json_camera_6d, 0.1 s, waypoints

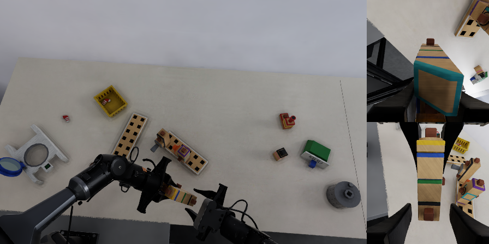R 32 239 783, -69 -22 69, 43 -89 14, 55. L -42 204 781, 58 42 70, 45 -88 16, 31. Camera 966, 0 -39 -92
{"right": {"position": [0.032, 0.239, 0.783], "rotation": [-0.588, -0.397, -0.705, 0.430, -0.891, 0.143], "gripper": 0.055}, "left": {"position": [-0.042, 0.204, 0.781], "rotation": [-0.685, -0.222, 0.694, 0.445, -0.881, 0.157], "gripper": 0.031}}

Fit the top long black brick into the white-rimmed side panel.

{"right": {"position": [0.017, 0.235, 0.798], "rotation": [-0.585, -0.397, -0.707, 0.434, -0.890, 0.141], "gripper": 0.056}, "left": {"position": [-0.040, 0.199, 0.778], "rotation": [-0.671, -0.230, 0.705, 0.442, -0.887, 0.132], "gripper": 0.000}}
